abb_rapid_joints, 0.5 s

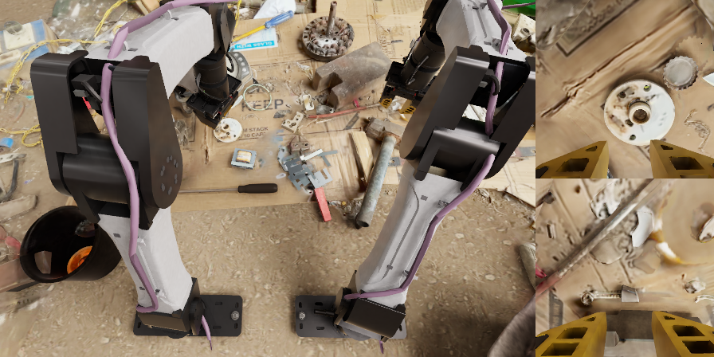R joints -18 137 123 -76 0 6, 441 -295 56, 1 0 -100, -41 -91 0, 30. L joints -7 118 96 -65 -6 -68, 403 114 72, 6 10 -99, 87 -49 0, 26. Camera 38 -9 573, 39 2 -92, 1 -100 -2
T_ROB_R: MoveAbsJ [-17.8,136.7,122.7,-75.8,-0.2,6.0], vmax, fine, tool0;
T_ROB_R: g_MoveTo 29.6;
T_ROB_L: MoveAbsJ [-7.4,118.2,96.1,-65.4,-5.9,-67.9], vmax, fine, tool0;
T_ROB_L: g_MoveTo 25.8;

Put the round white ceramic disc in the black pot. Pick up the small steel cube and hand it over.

T_ROB_R: g_MoveTo 28.8;
T_ROB_L: MoveAbsJ [-8.6,120.2,97.4,-64.0,-7.4,-68.9], vmax, fine, tool0;
T_ROB_L: g_MoveTo 25.4;
